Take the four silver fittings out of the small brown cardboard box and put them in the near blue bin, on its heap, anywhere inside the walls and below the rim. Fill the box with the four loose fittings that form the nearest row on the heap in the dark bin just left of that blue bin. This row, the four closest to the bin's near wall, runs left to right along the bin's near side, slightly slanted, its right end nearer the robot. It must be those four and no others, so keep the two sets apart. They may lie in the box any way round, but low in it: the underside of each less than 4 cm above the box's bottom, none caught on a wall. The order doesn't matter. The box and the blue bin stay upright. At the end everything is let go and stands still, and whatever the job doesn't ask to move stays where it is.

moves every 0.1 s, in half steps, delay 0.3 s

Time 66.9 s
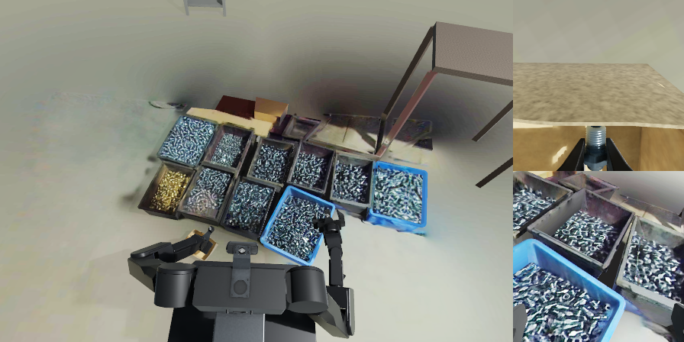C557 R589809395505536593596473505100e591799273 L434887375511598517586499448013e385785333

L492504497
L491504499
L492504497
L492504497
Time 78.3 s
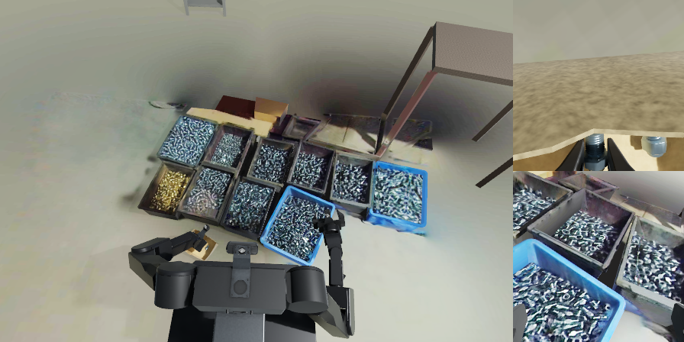C557 R589809395505536593596473505100e591799273 L425890380511598516581501441024e385782337

hold
L500470504
L499442509503498499500
L509396512505498496500
L500368512504496498500
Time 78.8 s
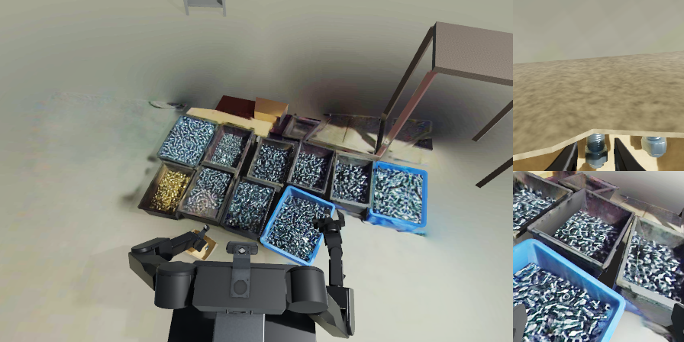C557 R589809395505536593596473505100e591799273 L426888379510598515580501441025e382780336

L537358539504486493500
L573366553503476492500
L607388559504470490506
L627404558502468489506
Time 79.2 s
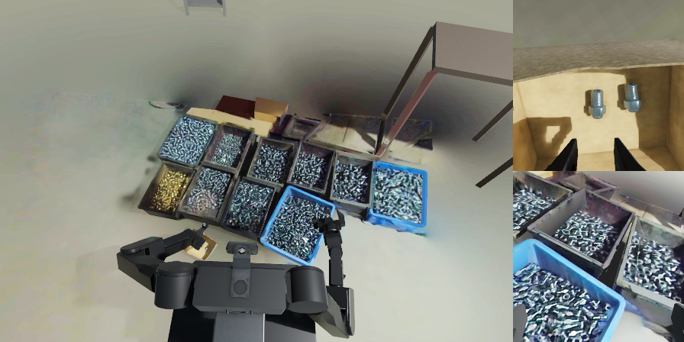C557 R589809395505536593596473505100e591799273 L425867380505599514586503449025e379775337

L632426561502466489500
L620436568503462492500
L611454567500458496500
L609470570502456497500
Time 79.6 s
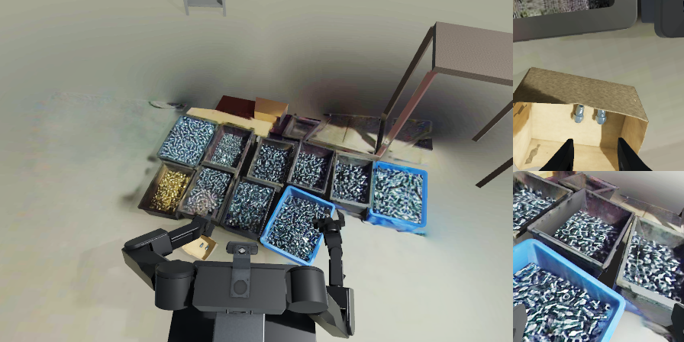C557 R589809395505536593596473505100e591799273 L444854389503599514596502471030e386777343

L603486569501456498500
L598494566498456499500
L577500558499462502500
L561506550500468500500
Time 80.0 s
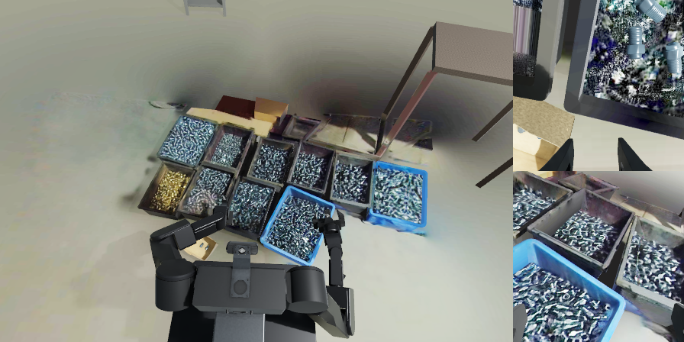C557 R589809395505536593596473505100e591799273 L470848402500599513600500505030e411783355

L528526531499478502500
L505542515497488501500
L491544506497492501500
L488544497496492500500
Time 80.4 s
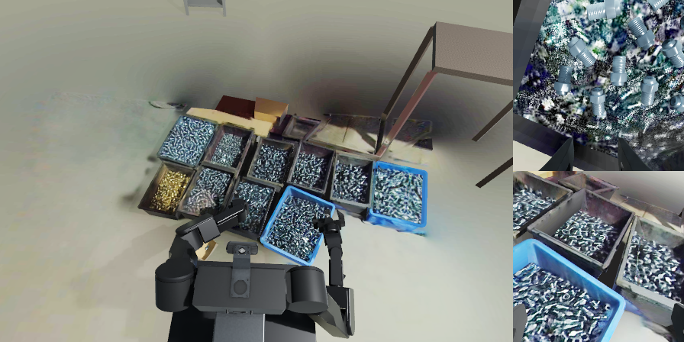C557 R589809395505536593596473505100e591799273 L482850409497599514598500522030e428786360

L496528495
L497508498
L498498503
L500496504
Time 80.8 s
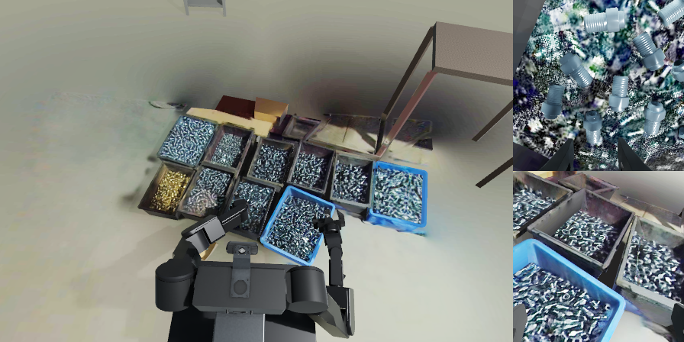C557 R589809395505536593596473505100e591799273 L481857409496599513597501524030e432788358

L498496503
L500496504
L498496503
hold
hold
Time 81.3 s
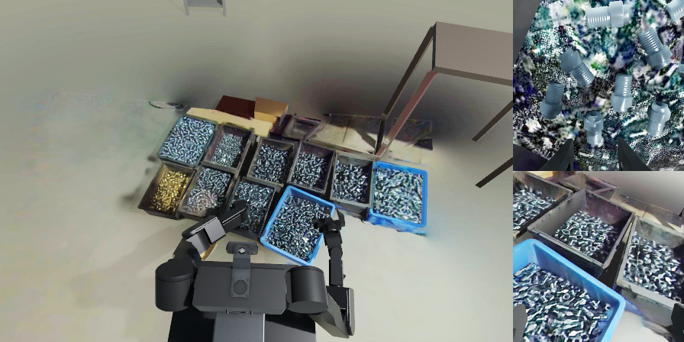C557 R589809395505536593596473505100e591799273 L481857410496599513597501525030e432788358

L496518502
L495536504
L493544496
L500542486
L502524489
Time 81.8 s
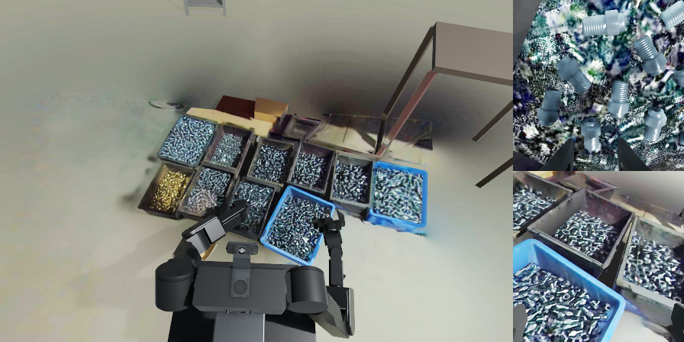C557 R589809395505536593596473505100e591799273 L480860412497599515597499525030e433789357

L501510494
L502504497
L504504498
L505504496
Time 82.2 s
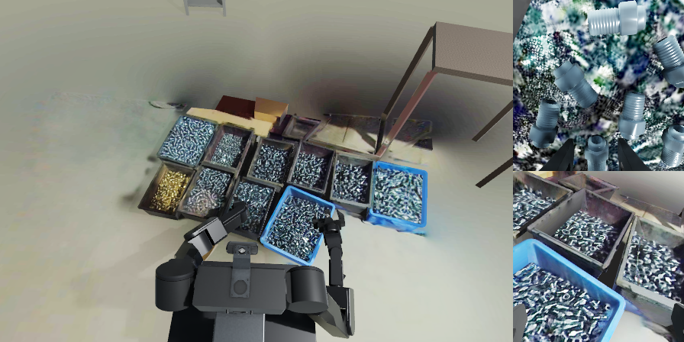C557 R589809395505536593596473505100e591799273 L480863411496599513597500525030e435790357

L505502496
hold
hold
hold
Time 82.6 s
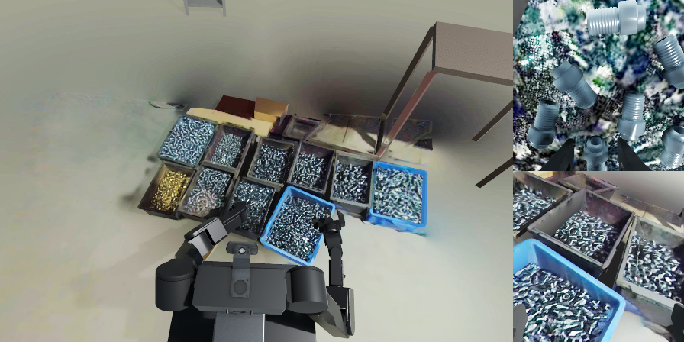C557 R589809395505536593596473505100e591799273 L481864411496599513597500525030e435790357

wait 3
L500500500500502500469
L500500500500502500469
L499500502500500500484
L497500501500500500487
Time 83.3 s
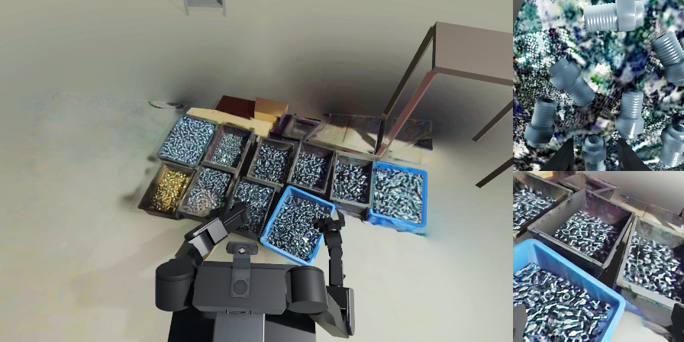C557 R589809395505536593596473505100e591799273 L481864410497599513597500525014e435790356

L497500501500500500487
L497500501500500500487
L496482502
L495466504502500501490
L494440506504504500490
L478426501503508502490
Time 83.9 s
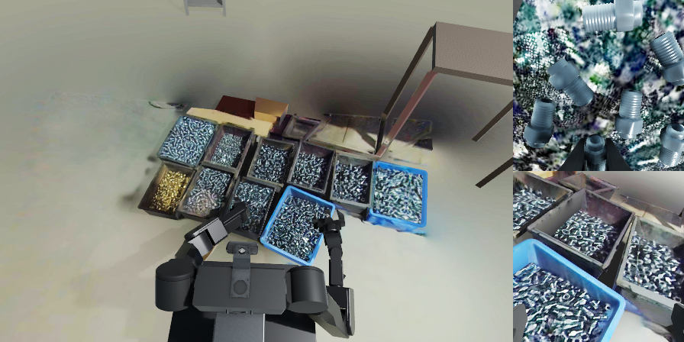C557 R589809395505536593596473505100e591799273 L482863409497599511597500526013e433789357

L440434486506518501490
L417452460506526499490
L389470436503530499490
L387480420500534500490
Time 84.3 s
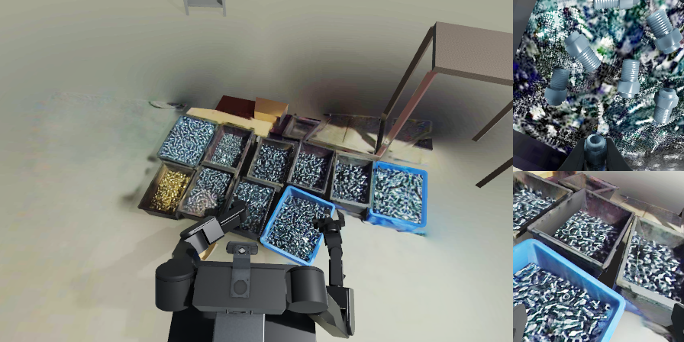C557 R589809395505536593596473505100e591799273 L478853407499599510598499521013e424787356

L391482418500534500490
L393480422501532498490
L390492422499532497490
L387504420498530499490
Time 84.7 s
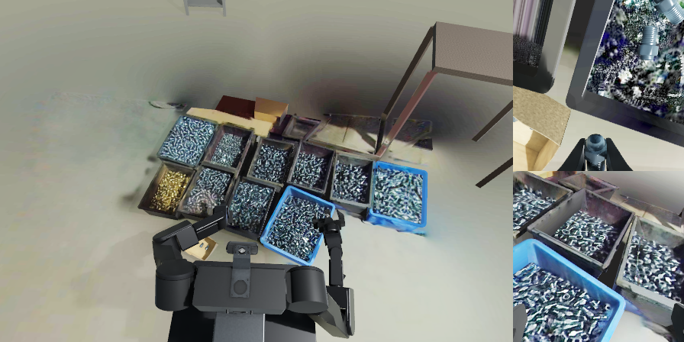C557 R589809395505536593596473505100e591799273 L453848392501599510600499496013e395781346

L392538431499524502490
L404566443500520500490
L430584461498510503490
L443588474496502507490
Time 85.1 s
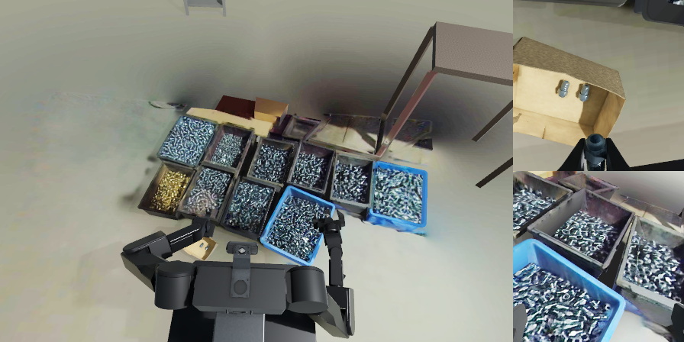C557 R589809395505536593596473505100e591799273 L435852378505599509597497475013e378776335

L469566493
L486548496
L506528494
L504514493
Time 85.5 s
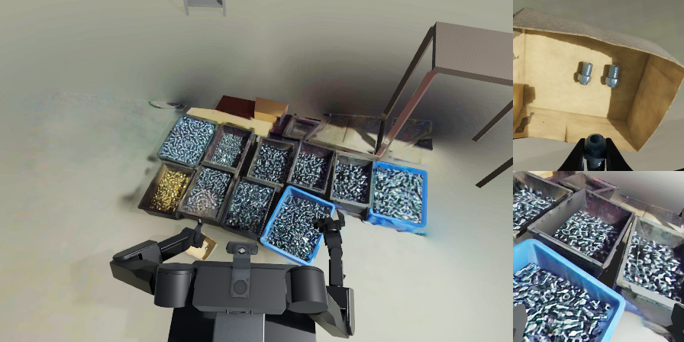C557 R589809395505536593596473505100e591799273 L424867373505599509596498471013e373776328

L497506498
L497504498
L498504499
hold
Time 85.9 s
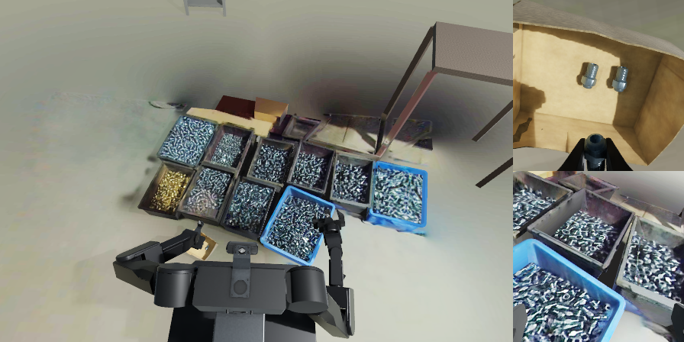C557 R589809395505536593596473505100e591799273 L425869372505600508596498470013e375777328

hold
hold
hold
hold
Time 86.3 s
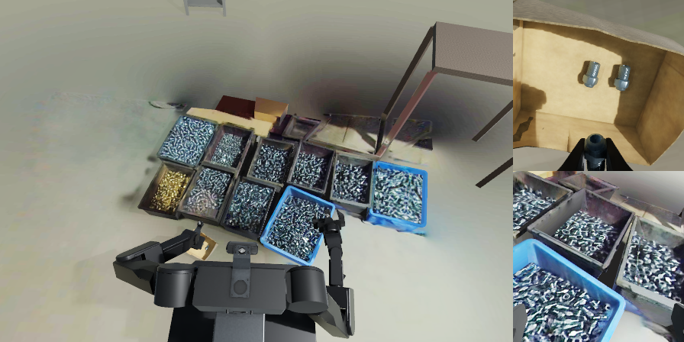C557 R589809395505536593596473505100e591799273 L425870372505600508595498470013e376778329

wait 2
L499520497
L499542494
L496566491
L493580489
L489570491
L486556492
L487538494
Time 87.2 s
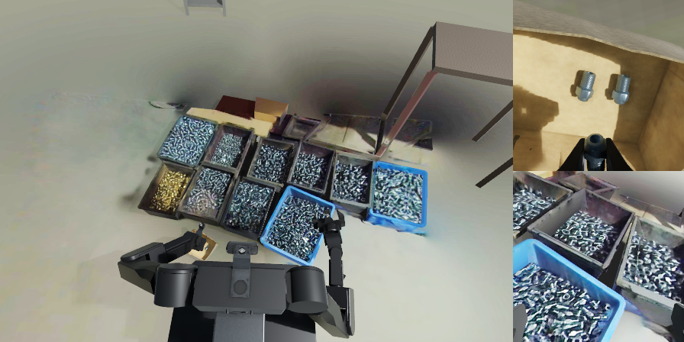C557 R589809395505536593596473505100e591799273 L426882372506599509595497469013e380782329

L492530495
L496518495
L496508495
L496502495
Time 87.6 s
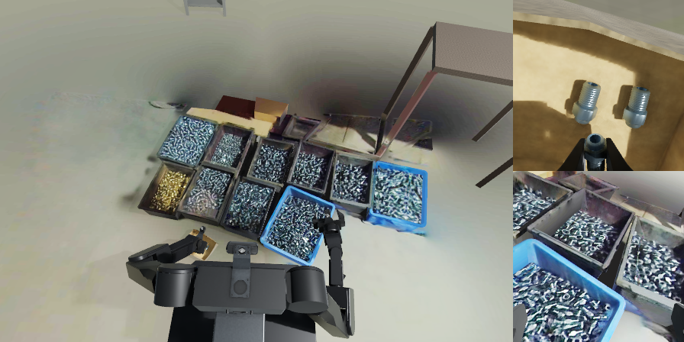C557 R589809395505536593596473505100e591799273 L425889372505600508595498470013e384786330

L496502495
L496502495
L496502495
L496500495
L497500498
hold
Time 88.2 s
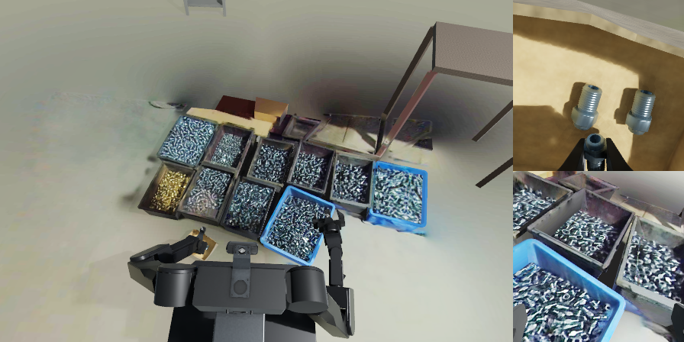C557 R589809395505536593596473505100e591799273 L425890372505600508595498470013e384786330

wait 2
L500500500501502498514
L500500500501502498512
L498500499500500500510
hold
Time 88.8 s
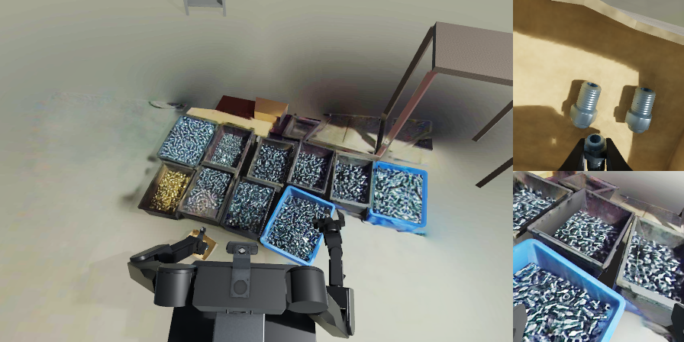C557 R589809395505536593596473505100e591799273 L426890372506599508595497470019e384786330

hold
hold
L500470504
L499440509
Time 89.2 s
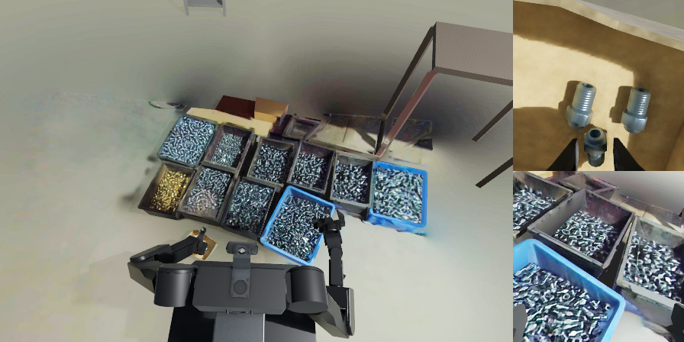C557 R589809395505536593596473505100e591799273 L426889371505600508595497470024e383785329

L503396518
L509370520506500499500
L549362554510498495500
L583368575510496492500
L606388592511496493508
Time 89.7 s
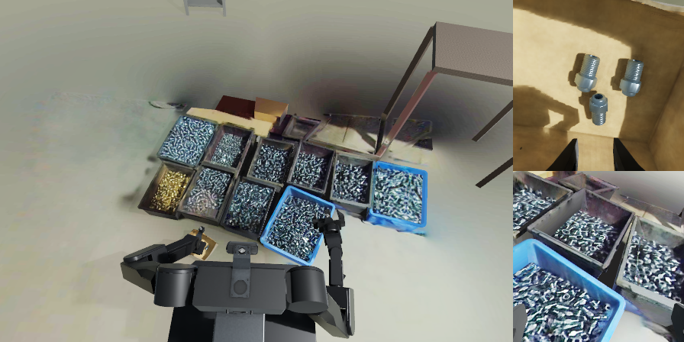C557 R589809395505536593596473505100e591799273 L424873370502600505596500472024e379780331

L620404596511496493508
L623428598509494494500
L615442602509492496500
L609468605506488499500
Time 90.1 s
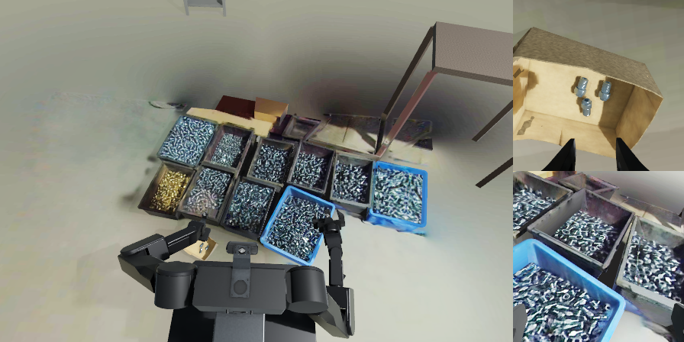C557 R589809395505536593596473505100e591799273 L438855383502600507597500477031e382777338

L605488603504488500500
L588498590503490502500
L572498578503490502500
L537522554502492504500
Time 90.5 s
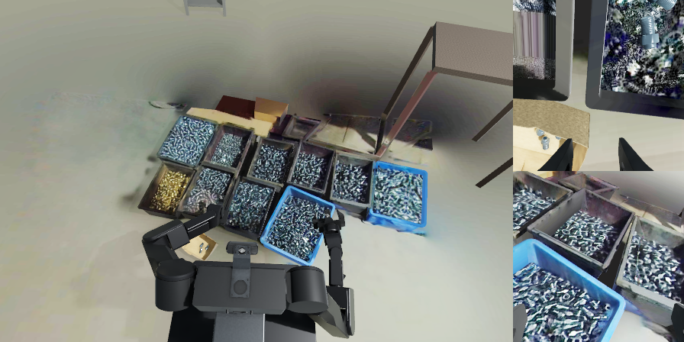C557 R589809395505536593596473505100e591799273 L461847403504599512599498484031e400779353

L519546530
L500550512
L495550497496494502500
L499530494
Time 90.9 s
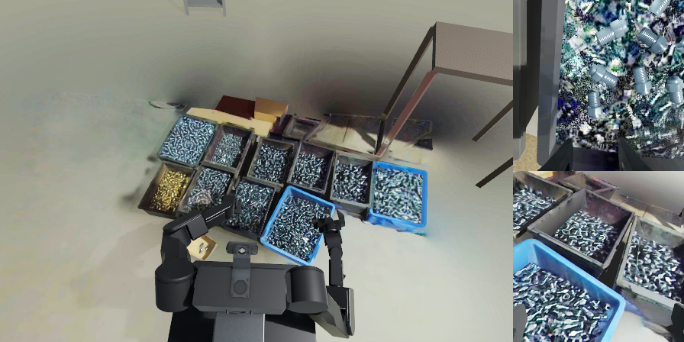C557 R589809395505536593596473505100e591799273 L472851414502599515599500487031e416781360

L506510499
L507496504
L507494504
L507494504
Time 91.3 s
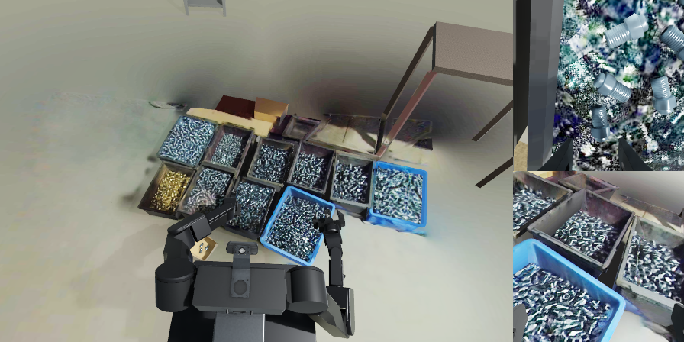C557 R589809395505536593596473505100e591799273 L471857413500599513599502488031e418783360

L508494505
L507494504
L505496503
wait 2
L501518503
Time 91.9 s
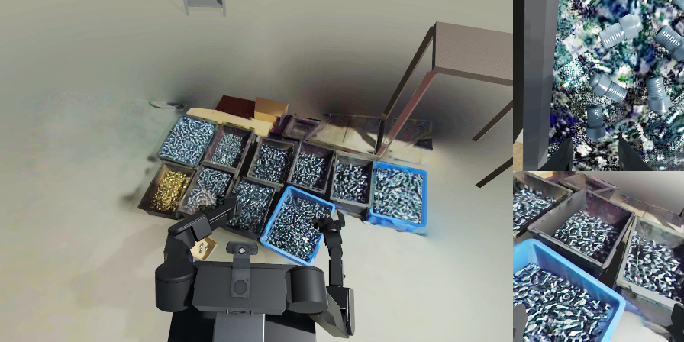C557 R589809395505536593596473505100e591799273 L472857413501599513599501488031e419783360

L501538503
L498542499
L494540491
L494526491
L495510497
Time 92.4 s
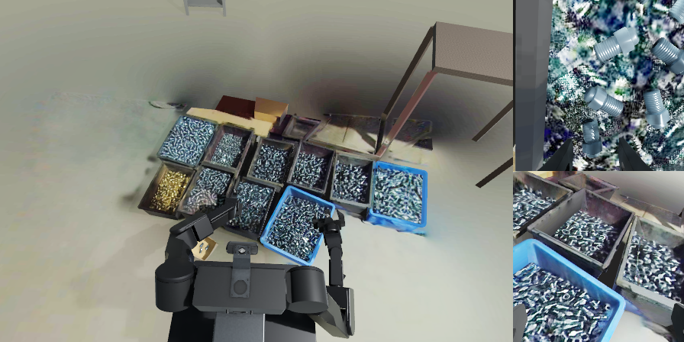C557 R589809395505536593596473505100e591799273 L473861414502599514599500488031e421784360

hold
hold
hold
L501502498500500500468
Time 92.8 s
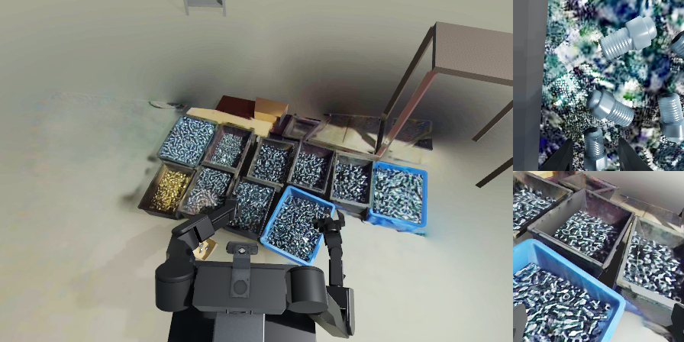C557 R589809395505536593596473505100e591799273 L472863414501599513599501489031e422785359

L501502498500500500468
L501502498500500500484
L499502497500500500486
L498502499500500500486
L498502499500500500486
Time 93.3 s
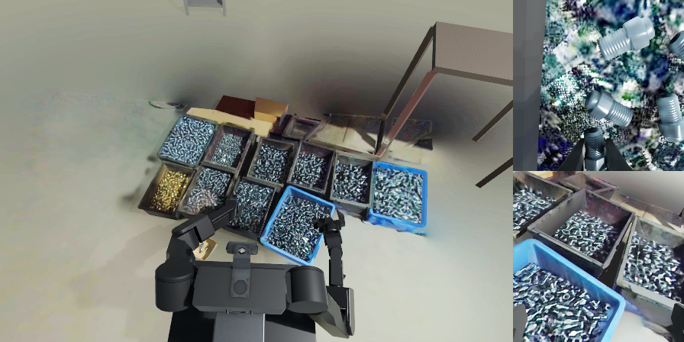C557 R589809395505536593596473505100e591799273 L472863414501599514599501489014e422785359

L497474501
L494446501
L489414498504508498490
L465398495504510500490
L438408485508514503490
L434428466507520500490
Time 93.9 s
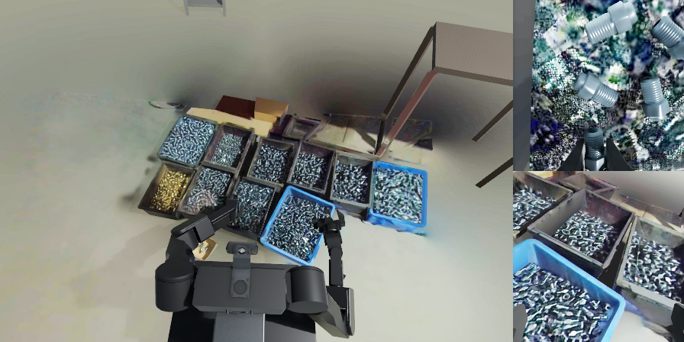C557 R589809395505536593596473505100e591799273 L472854410503599510599499489014e415782359

L413466436502524501490
L393494419499528502490
L384528407495528504490
L387542413496524502490
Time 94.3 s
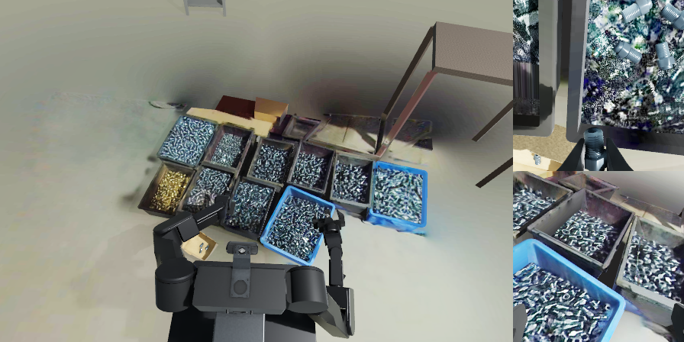C557 R589809395505536593596473505100e591799273 L460842406504599513598499479014e399777355

L394552420496522502490
L393558419495522504490e429464444
L392562423497520505490e441464451
L388562430497518508490
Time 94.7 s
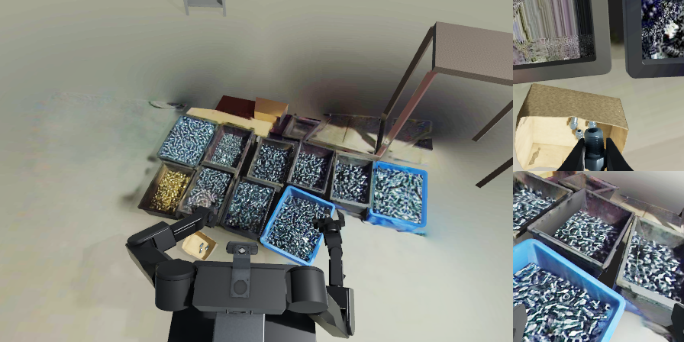C557 R589809395505536593596473505100e591799273 L436851389507599511591498458014e379771341

L412564448495510508490
L433564463495506508490
L466552483497504505490
L480544490
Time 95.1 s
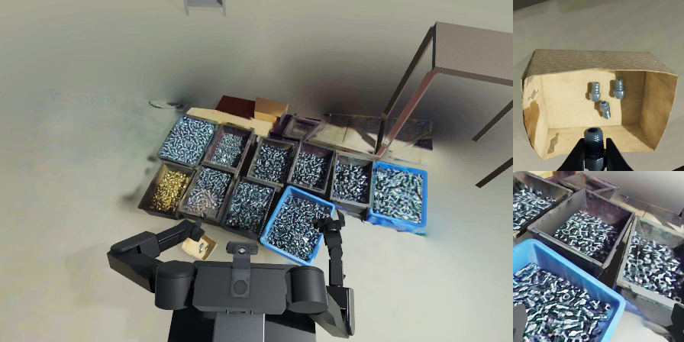C557 R589809395505536593596473505100e591799273 L422862378508599509586498449014e371768334

L499526494
L504512493
L497504493
L495504492
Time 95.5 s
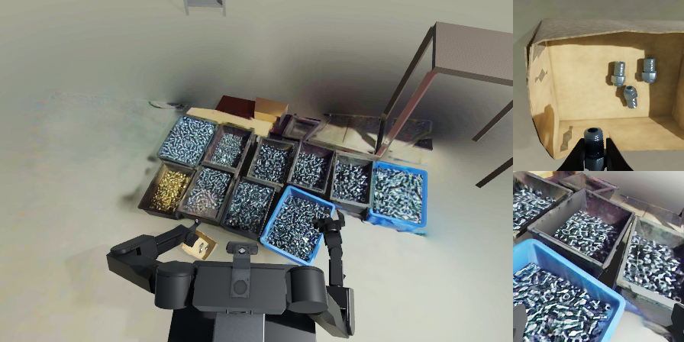C557 R589809395505536593596473505100e591799273 L418869377506599508586499448014e372769333

L495504492
L496502495
L497502498
hold
